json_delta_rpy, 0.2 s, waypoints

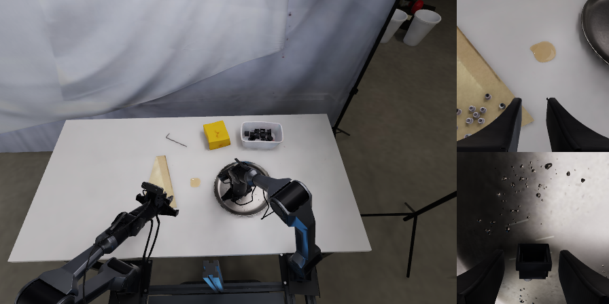R 286 -109 24, -1 -2 -100, 48 -87 1, 47. L 252 170 136, 63 -32 -70, -44 -90 1, 21. Camera -117 -44 1026, 53 -3 -85, -6 -100 0

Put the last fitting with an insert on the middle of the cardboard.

{"right": {"position": {"x": 3.0, "y": 1.1, "z": -4.7}, "rotation": {"roll": 0.7, "pitch": -0.9, "yaw": -0.1}, "grip": 0.48}, "left": {"position": {"x": 3.8, "y": -55.8, "z": 2.6}, "rotation": {"roll": -2.7, "pitch": -4.7, "yaw": -5.9}}}
